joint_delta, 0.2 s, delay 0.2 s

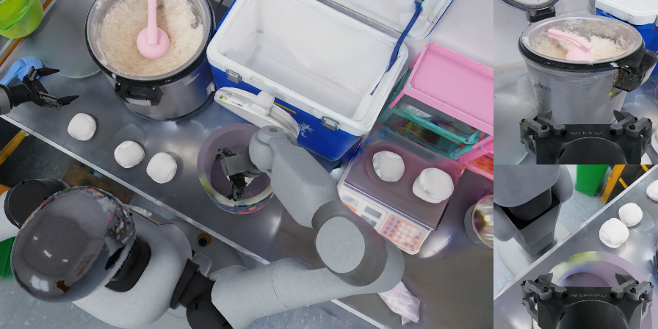R joints -106 -61 64 121 55 10 -44, 273 -52 234, -23 38 -90, 68 72 13, 102. L joints 143 -52 -113 -122 -53 35 51, 302 460 288, 75 -31 -58, -38 -92 1, 102. Camera 76 -245 1397, 23 12 -97, 48 -88 0

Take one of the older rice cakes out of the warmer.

R497411544488307519503500
